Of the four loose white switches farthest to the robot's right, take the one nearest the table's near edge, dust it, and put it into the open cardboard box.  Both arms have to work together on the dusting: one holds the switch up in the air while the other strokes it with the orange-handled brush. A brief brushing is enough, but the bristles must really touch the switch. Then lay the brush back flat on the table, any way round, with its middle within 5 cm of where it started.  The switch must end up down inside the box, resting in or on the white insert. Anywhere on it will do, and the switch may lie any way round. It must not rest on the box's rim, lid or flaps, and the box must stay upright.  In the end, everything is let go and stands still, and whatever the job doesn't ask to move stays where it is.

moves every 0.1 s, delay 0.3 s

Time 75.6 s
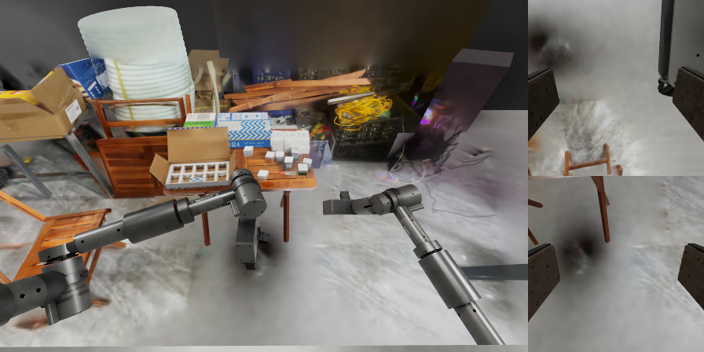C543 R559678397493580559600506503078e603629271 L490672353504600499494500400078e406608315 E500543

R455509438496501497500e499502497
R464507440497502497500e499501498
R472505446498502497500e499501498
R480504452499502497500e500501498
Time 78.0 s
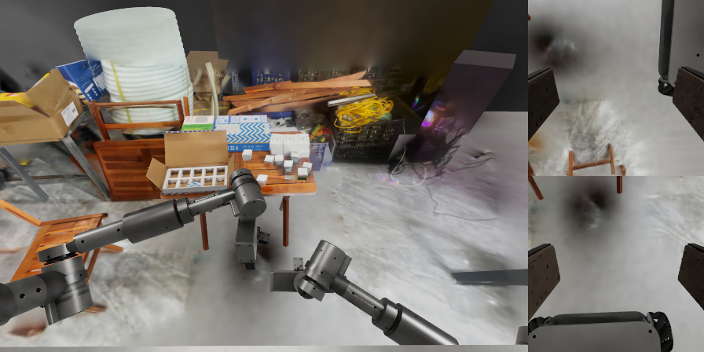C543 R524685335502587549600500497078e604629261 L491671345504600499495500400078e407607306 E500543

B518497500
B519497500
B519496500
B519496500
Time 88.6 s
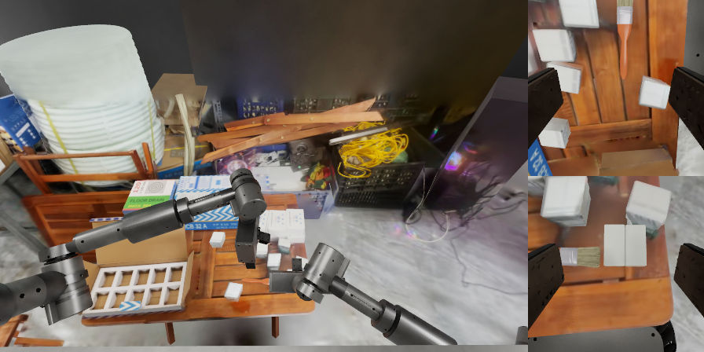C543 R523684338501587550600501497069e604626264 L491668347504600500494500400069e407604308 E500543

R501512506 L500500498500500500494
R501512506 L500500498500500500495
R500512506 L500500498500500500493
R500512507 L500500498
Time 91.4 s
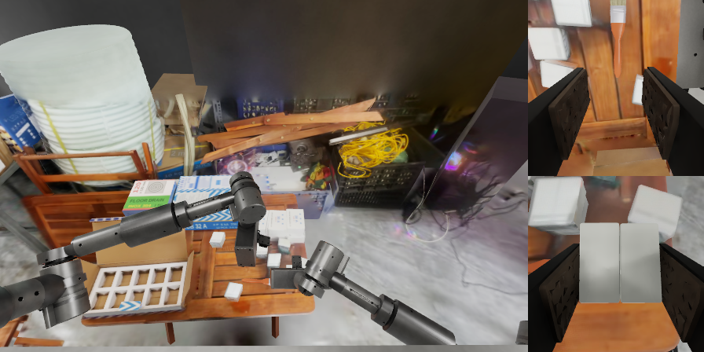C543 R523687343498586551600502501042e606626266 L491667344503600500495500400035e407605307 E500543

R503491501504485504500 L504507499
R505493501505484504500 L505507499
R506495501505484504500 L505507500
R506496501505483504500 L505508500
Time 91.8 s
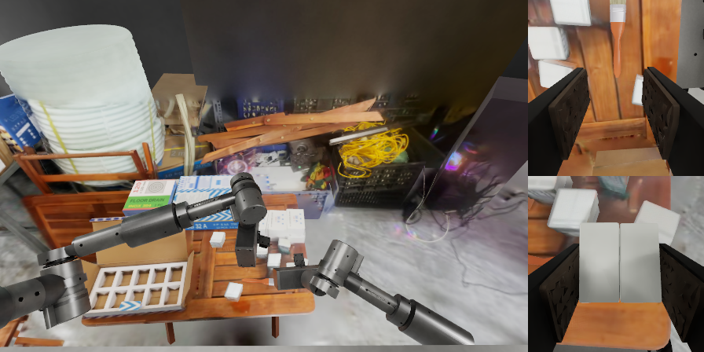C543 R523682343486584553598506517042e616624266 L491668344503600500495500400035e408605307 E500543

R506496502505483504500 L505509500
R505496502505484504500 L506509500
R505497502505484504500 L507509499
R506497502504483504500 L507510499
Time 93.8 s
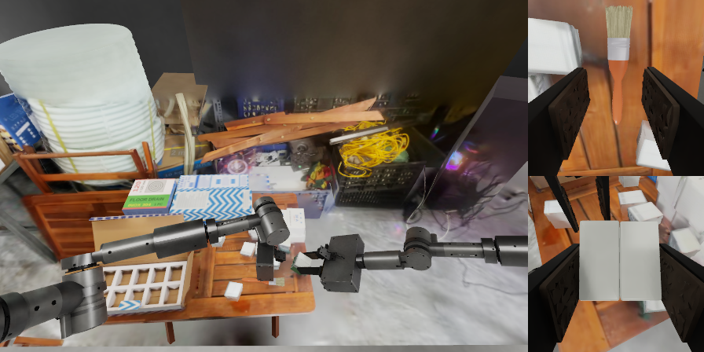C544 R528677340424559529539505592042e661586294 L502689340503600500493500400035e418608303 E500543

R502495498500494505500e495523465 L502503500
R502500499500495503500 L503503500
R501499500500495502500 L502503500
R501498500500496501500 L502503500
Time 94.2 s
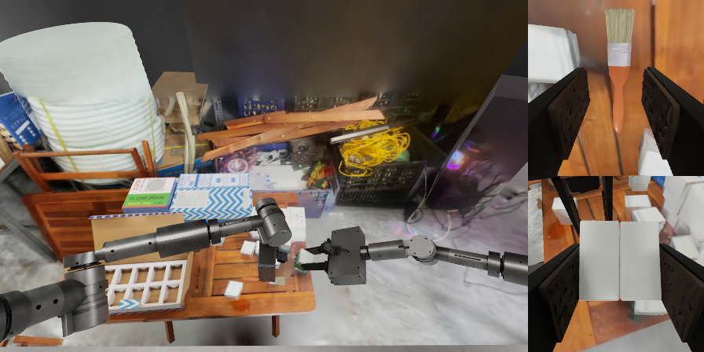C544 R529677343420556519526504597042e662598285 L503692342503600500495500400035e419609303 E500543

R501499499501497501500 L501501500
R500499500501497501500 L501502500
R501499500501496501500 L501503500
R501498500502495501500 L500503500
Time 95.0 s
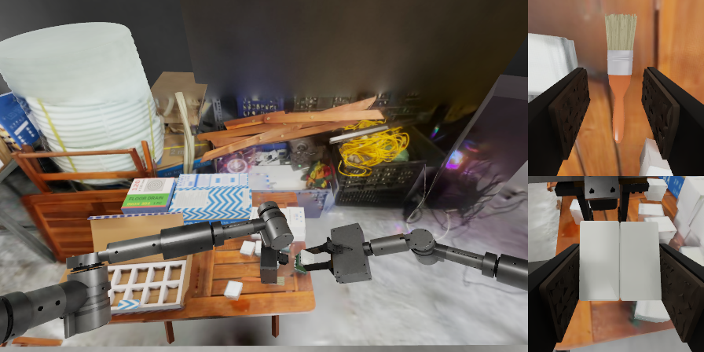C544 R530676343415552509512502599042e659602281 L504695342503600500495500400035e420609303 E500543

hold
hold
hold
hold
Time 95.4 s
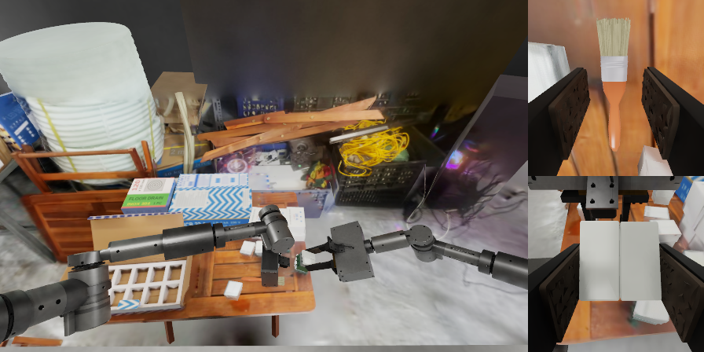C544 R530676343414551505506501600042e658603281 L504697340503600499494500400035e421608303 E500543

L500506500
L500512500
L500510500500500499500
L500509500
L500512500
L500512500
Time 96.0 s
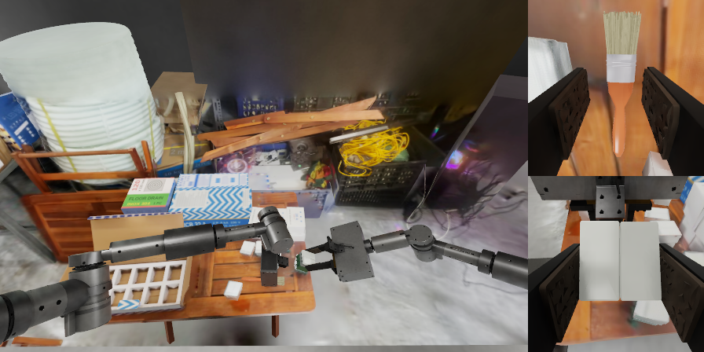C544 R530676343414550505506501600042e658603281 L504699342503600500495500400035e421608303 E500543

L500510500
L500509500
L501504500500500500494
L500501500500500500494e498497503
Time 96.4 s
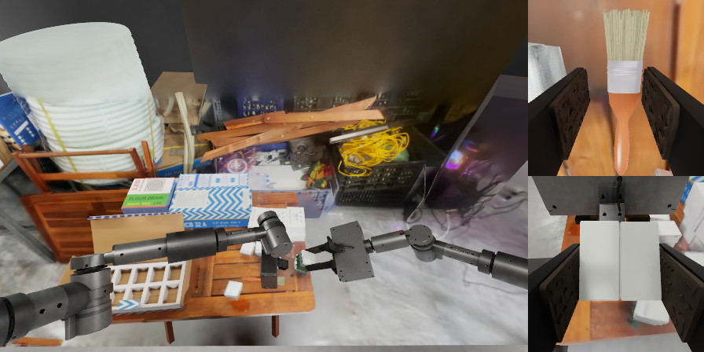C544 R530676343414550505506501600042e658603281 L504704342504600500495500400035e422609302 E500543

L500499500501500500488e497497504
L500499500501500500488
L500500500500501500488
L500499501500500500494
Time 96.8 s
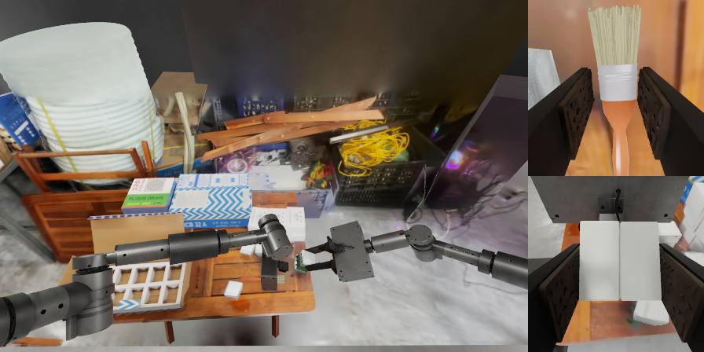C544 R530676343414550505506500600042e658603281 L505706342504600500494501400026e423609302 E500543

L501499500500500500494
L500494500500500499494
L500487500500500499504
L499486500
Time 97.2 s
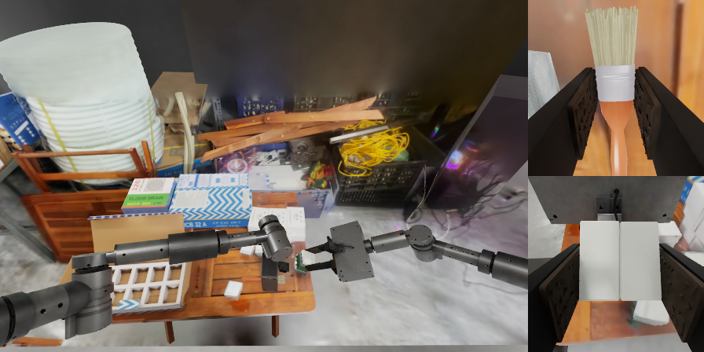C544 R530676343414550505506500600042e658603281 L505706342504600501494501400023e422608303 E500543

L500486500500500499500
L500490500
L499490500500500497500
L500487500499500494500
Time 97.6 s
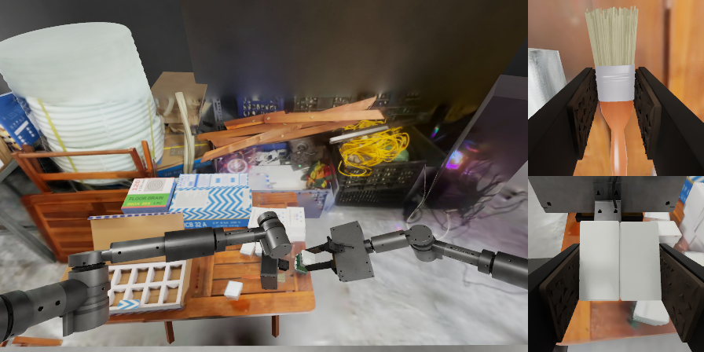C544 R530676343414550505506500600042e658603281 L505702341505600501493501400023e420608303 E500543

L499487501499500494500
L499486501500500494500
L500490500500500495500
L499491500500499495500
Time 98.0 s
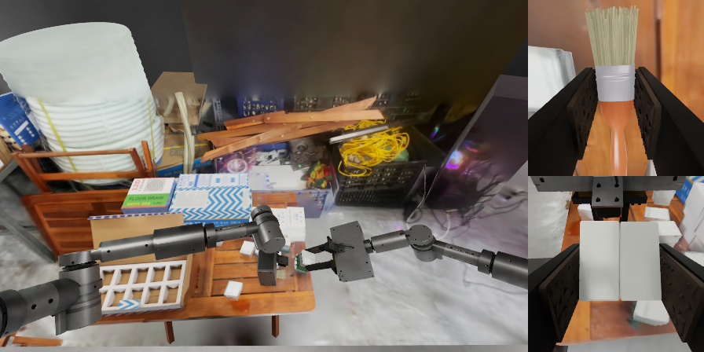C544 R530676343414550505506500600042e658603281 L505696342512599500494501400023e414610304 E500543

L501487500499500494500
L501486500499500493500
L500486501500500493500
L499491500500500495500
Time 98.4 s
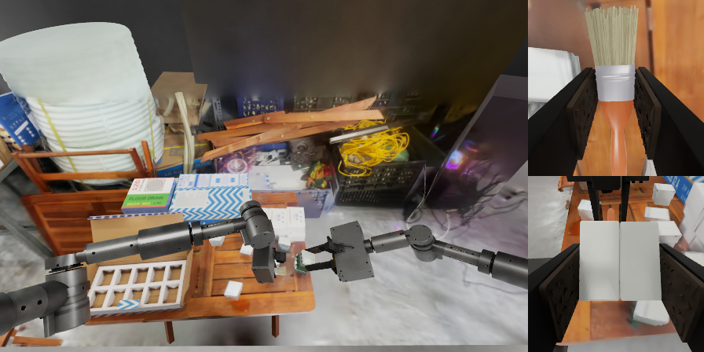C544 R530676343414550505506500600042e658603281 L505692341519598500494501400023e409611303 E500543

L502491500500499495500
L505488500499500494500
L505487500499500493500
L506487501500500493500
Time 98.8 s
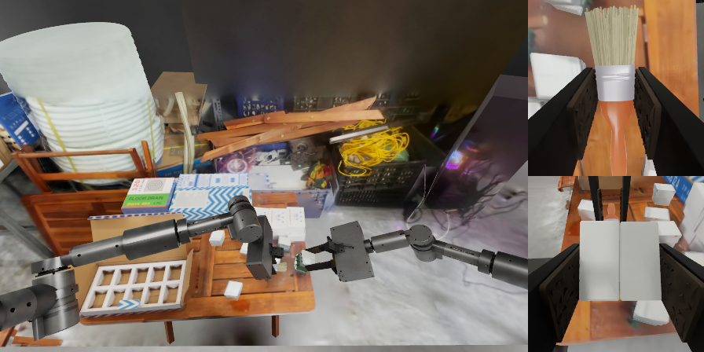C544 R530676343414550505506500600042e658603281 L506687342528596500495501400023e403612302 E500543

L505489500500500494500
L507489500500500495500
L509490501499500495500
L510490501499500495500
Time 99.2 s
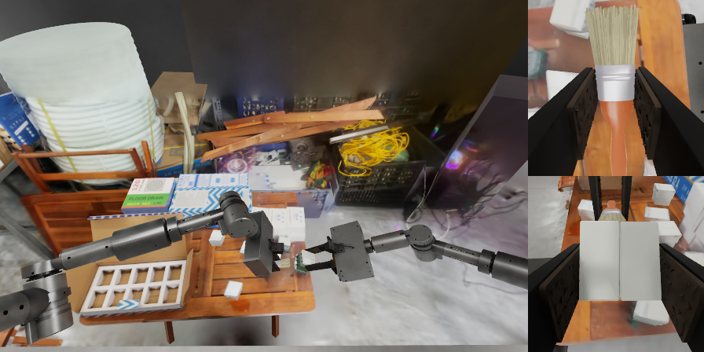C544 R530676343414550505506500600042e658603281 L509681342539592499495501400023e399614301 E500543

L510489501500500495500
L510489500500500495500
L510490500500500495500
L506494501500500497500
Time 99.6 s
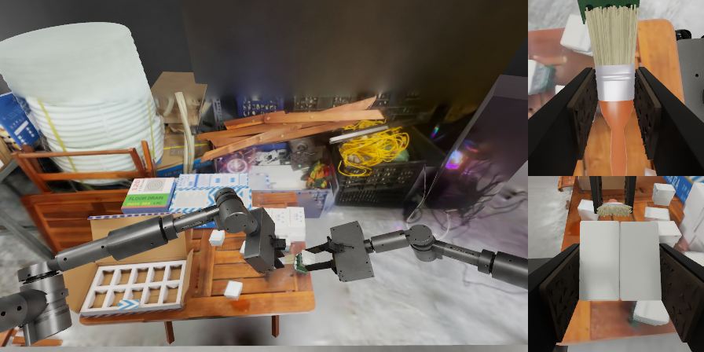C544 R530676343414550505506500600042e658603281 L512677342545589498495501400023e398614300 E500543

L502497500
hold
hold
hold
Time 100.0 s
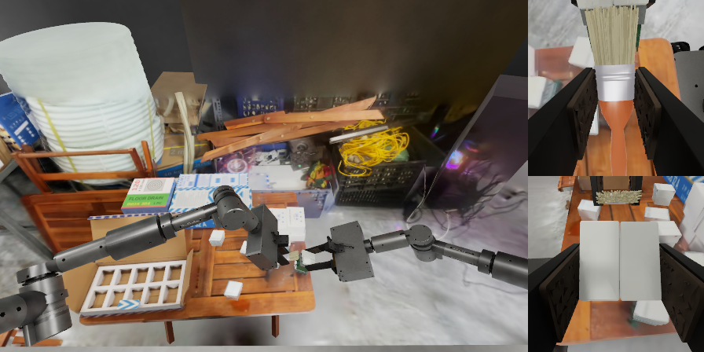C544 R530676343414550505506500600042e658603281 L515674343550587498495501400023e398614300 E500543

hold
L504499496
L508498492
L510497490
L509498491499499500500
L506502494
L504505497
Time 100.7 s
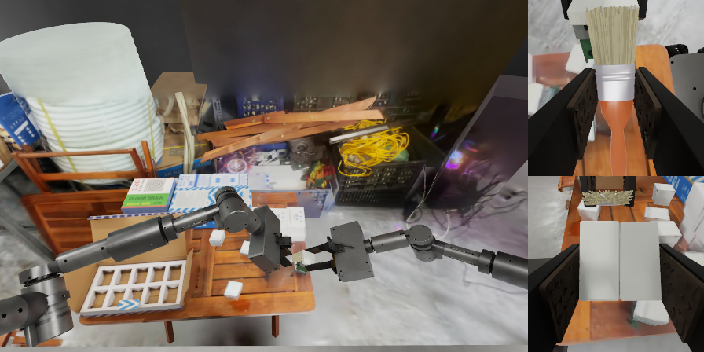C544 R530676343414550505506500600042e658603281 L517673341550586498495501400023e399615300 E500543

L503503503
L502501508
L501500511
L501500513
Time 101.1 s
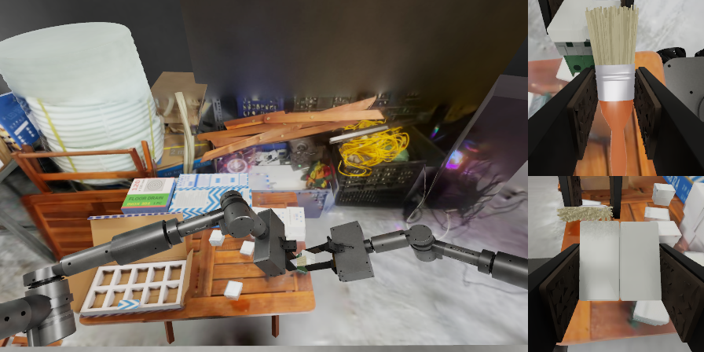C544 R531676343414551505506500600042e658603281 L520674338550586498496500400023e401615299 E500543

L501499513
L501499512
L501499511
L501499501
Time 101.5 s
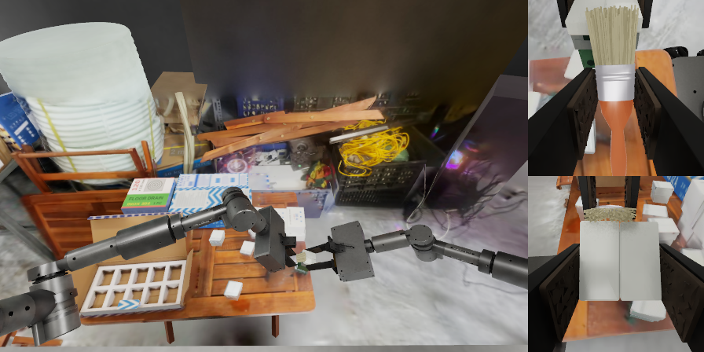C544 R531677344414551505506500600042e658603281 L520675343550587497495500400023e402614301 E500543

L500499493
L499500488
L499501486
L499500487
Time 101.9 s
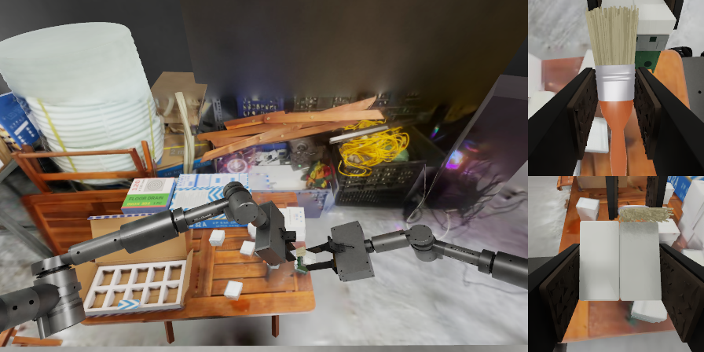C544 R531676343414551505506500600042e658603281 L520675345550586498495500400023e403613302 E500543

L499500489
L499500490
L500500498
L500500507
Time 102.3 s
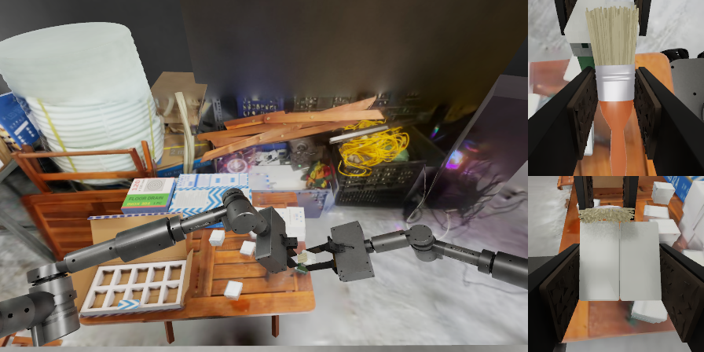C544 R531676343414551505505500600042e658603281 L521675340551586498496500400023e402614300 E500543

L501499511
L501500513
L501500513
L500499507
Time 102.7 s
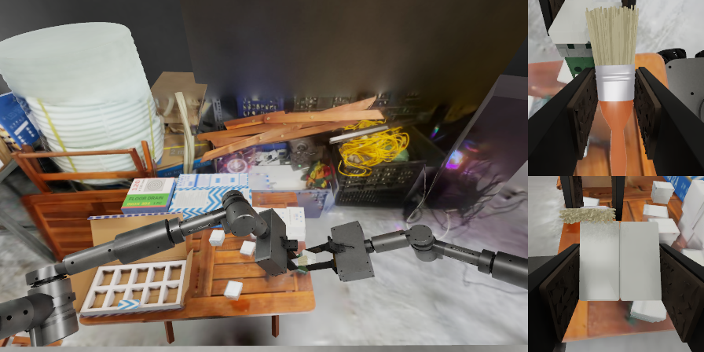C544 R531677343414551505506500600042e658603281 L521675340551586497495500400023e402615299 E500543

L500499506
L501499509
L501499506
L500500498
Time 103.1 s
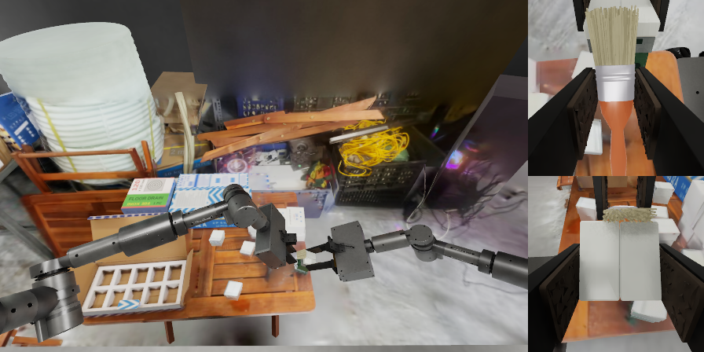C544 R531676343414551505506500600042e658603281 L520675344550586498495500400023e403613302 E500543

L500500494
L500499494
L500499494
L499500494
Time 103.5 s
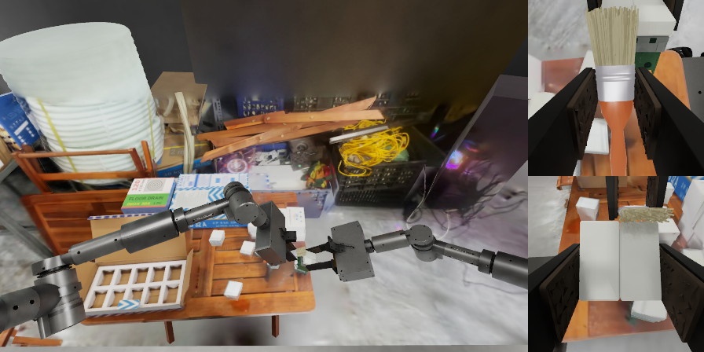C544 R531676343414551505506500600042e658603281 L520675346550587498496501400023e404612302 E500543

L499500495
L499500495
L500500495
L500500495
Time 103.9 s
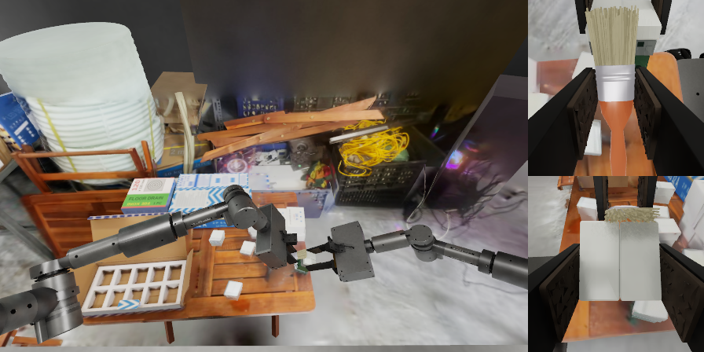C544 R531676343414551505505500600042e658603281 L521675344550586499496500400023e403613301 E500543

L500500495
L499500495
L499500497
L500500497
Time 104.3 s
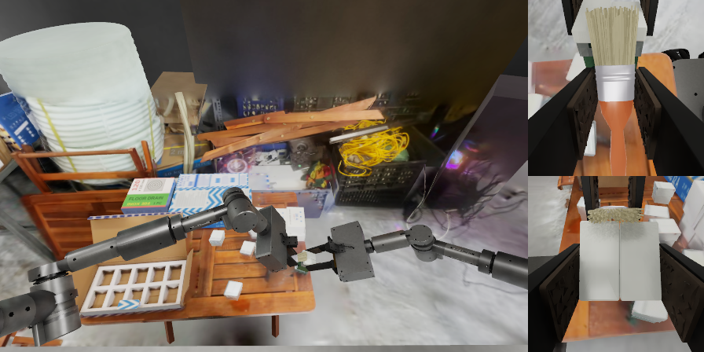C544 R531676343414551505505500600042e658603281 L521675342550586499496501400023e403614300 E500543

L500499496
L500499495
L499500495
L499500496
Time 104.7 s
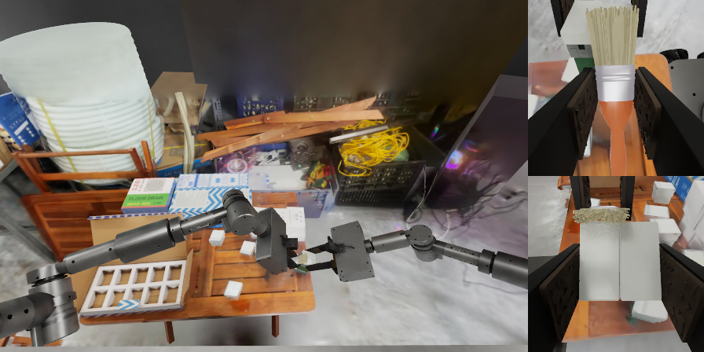C544 R531676343414551505505500600042e658603281 L521675340551586498496500400023e402615299 E500543

hold
hold
hold
hold
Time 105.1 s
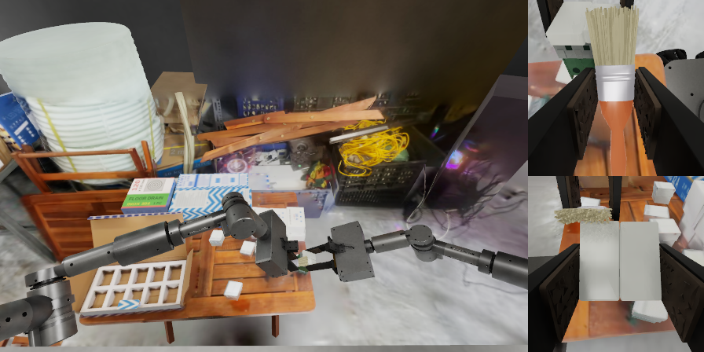C544 R531676343414551505505500600042e658603281 L521675338551586498496500400023e401615298 E500543

L494500501
L488501502501501501500
L486501502
L486500502500500501500
L490500501
L492504502500500503500
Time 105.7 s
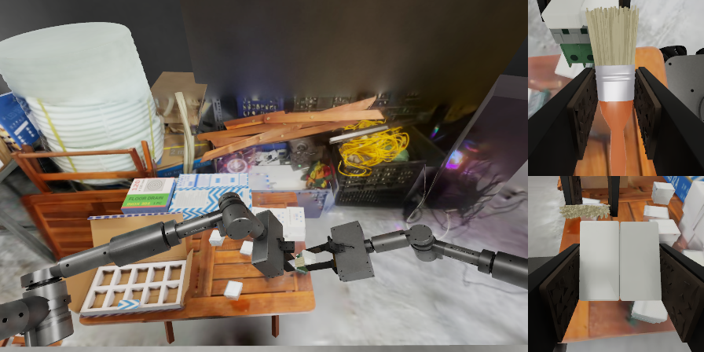C544 R531676343414551505505500600042e658603281 L518675338550587498495501400023e400615298 E500543

L491508504500500505500
L490508505501500505500
L490507504501500505500
L490508504500500506500
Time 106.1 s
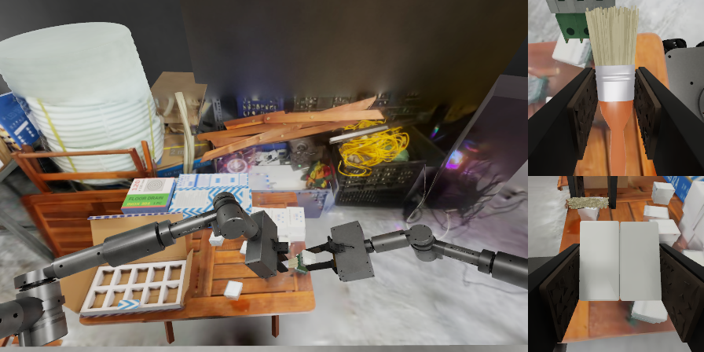C544 R531676343414551505505500600042e658603281 L512678339546589498495500400023e397615298 E500543

L493506503500500504500
L496507503501500504500
L495511502500500506500
L495512502500500507500
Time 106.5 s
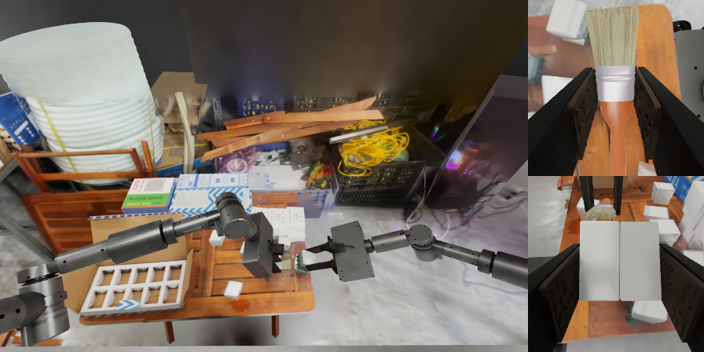C544 R531676343414551505505500600042e658603281 L508681340539592498494500400023e398614300 E500543

L496512503501500507500
L497510502501500506500
L498510501500500506500
L499512500500500507500
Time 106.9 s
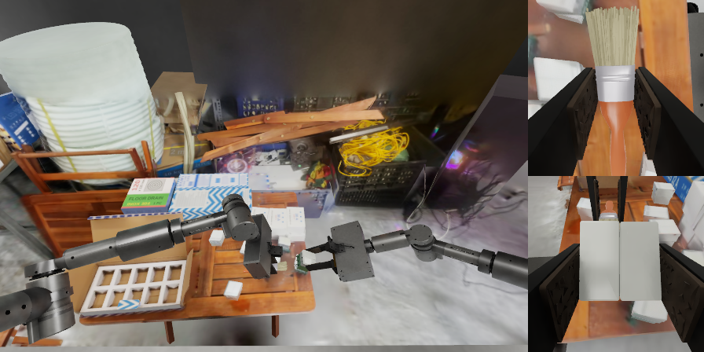C544 R531676343414551505505500600042e658603281 L506686341531595499495500400023e401613302 E500543

L500512501501500507500
L500513501501501507500
L500511500500501506500
L501510500500500505500
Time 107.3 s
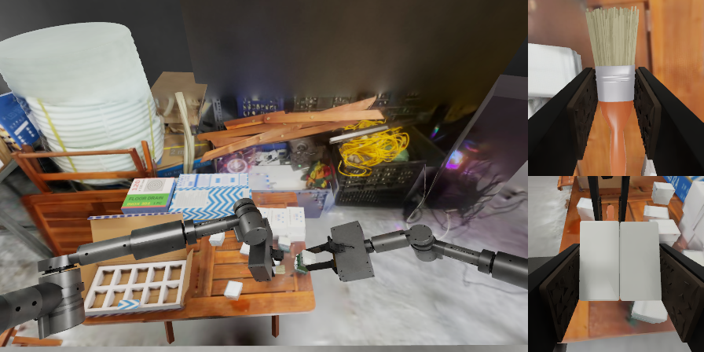C544 R531676343414551505505500600042e658603281 L504692342521598499495500400023e407611303 E500543

L501512501501500506500
L501512500501500506500
L501512500500500506500
L501509500500500504500
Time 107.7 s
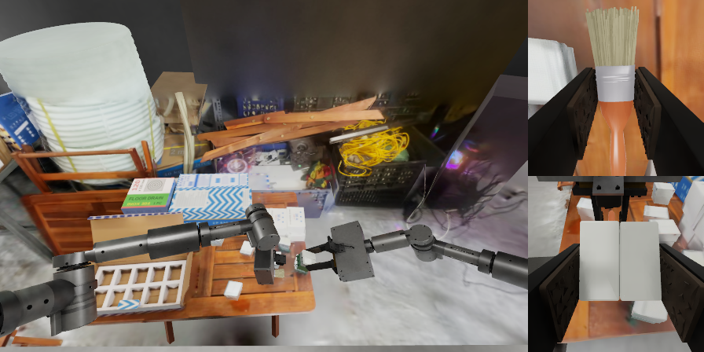C544 R531676343414551505505500600042e658603281 L504698342510599500494500400023e415609304 E500543

L501509500
L500512500
L500512500
L501506500500500500514
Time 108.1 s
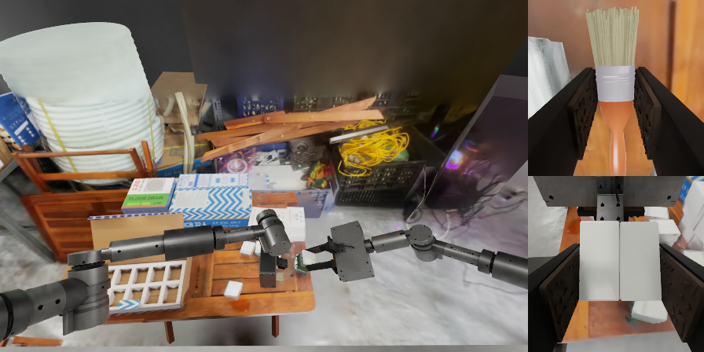C544 R531676343414551505505500600042e658603281 L504703342504600500495500400023e421608304 E500543

L501501500500500500511
hold
hold
hold
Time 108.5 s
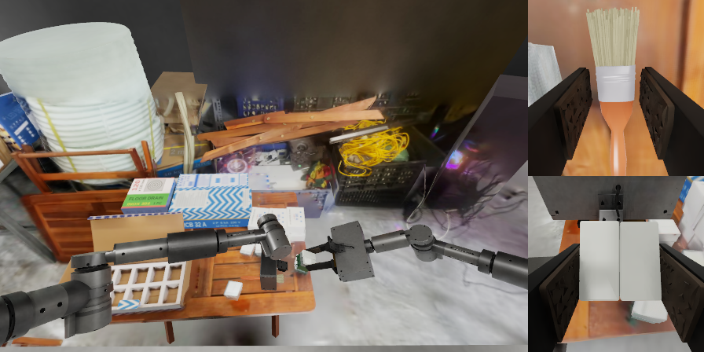C544 R531676343414551505505500600042e658603281 L504706342504600501495501400033e422608303 E500543

hold
R500494501500500498500 L500493500
R500490500500499496500 L500487499
R499488500500499495500 L499486499
R501488501500500495500 L499486500
R501490501500499496500 L499489501
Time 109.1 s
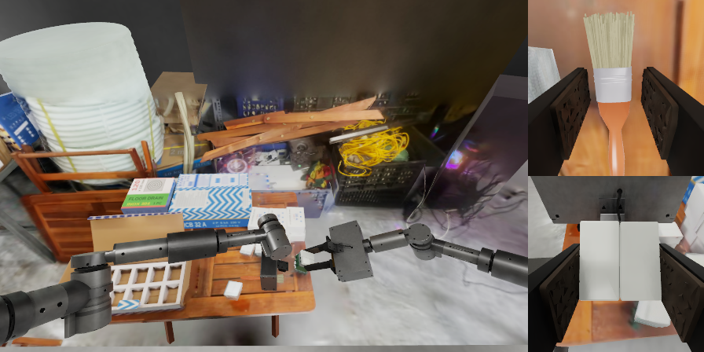C544 R529674342414552504505501600042e658602283 L505705341504600500494501400034e422608303 E500543

R501490501500499496500 L499491495e495497505
R501488501500500495500 L498492490e492499503
R501488500501499494500 L497492489
R500487501501499495500e501491508 L497493489
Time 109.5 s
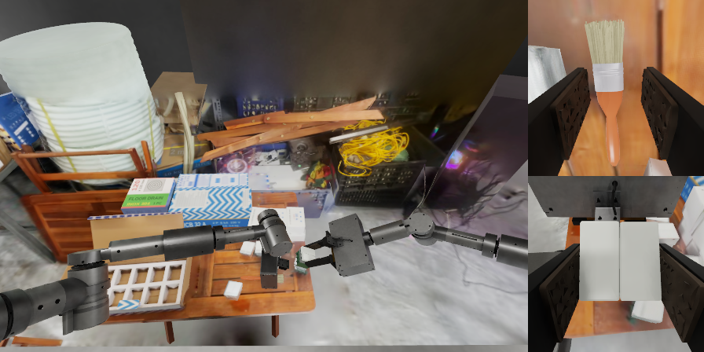C544 R530670343418558503505501600042e661596289 L505700340504600500494500400034e420608304 E500543

R500487501500500495500e500494505 L497493489
R500487501500499495500 L498492489
R501492501501499496500 L498495493
R501493501500500497500 L498497494
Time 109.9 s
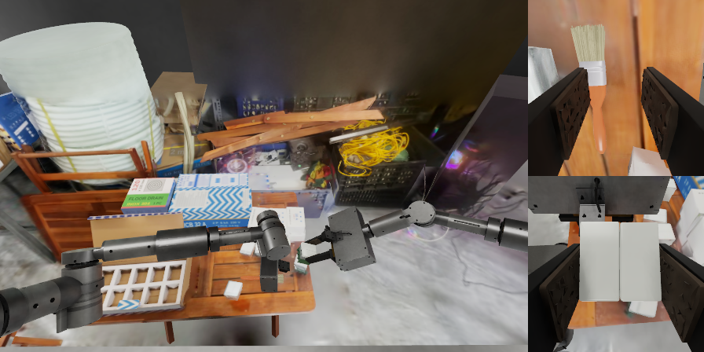C544 R530664343424565503505501600042e662590294 L504695336505600500494501400034e417609304 E500543

R500493500500500497500 L498497492
R500493500500499497500e499499502 L498498492
R500493500500499497500e498500501 L498498493
R500493501 L498497494
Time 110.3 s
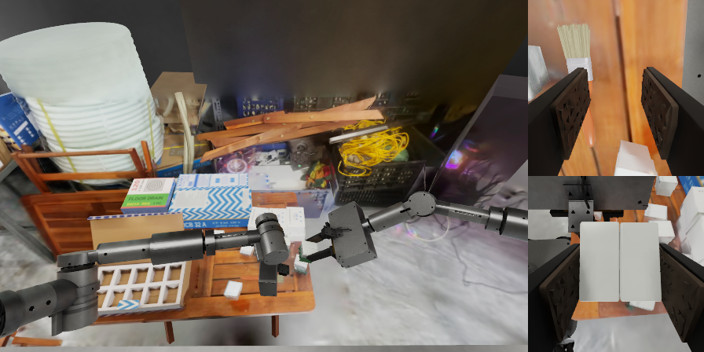C544 R530662343427568502504501600042e662587297 L504694333505600500494501400034e415610304 E500543

R500494500500500498500 L499497495
R500495500 L499498495
R500495500500500498500 L499498495
R500496500 L499498495
